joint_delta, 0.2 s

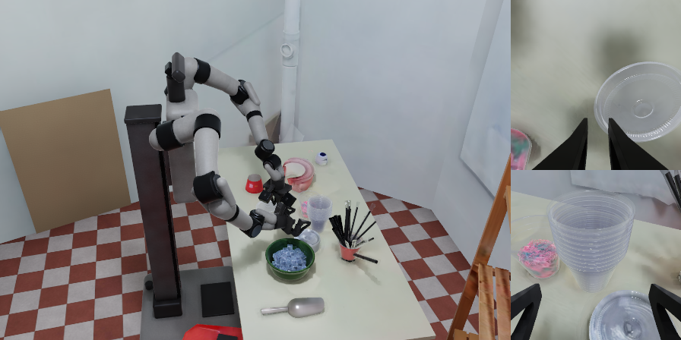R joints -23 74 -71 -104 48 -35 10, 409 -223 111, 86 43 -29, 45 -89 0, 89. L joints -58 14 -91 -94 -17 36 -60, 349 -56 52, -1 0 -100, -75 66 1, 17. Camera 63 -1591 1285, 11 82 -56, 99 -13 0

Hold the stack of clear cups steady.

R500500500500500500500501 L499500501498502502497501
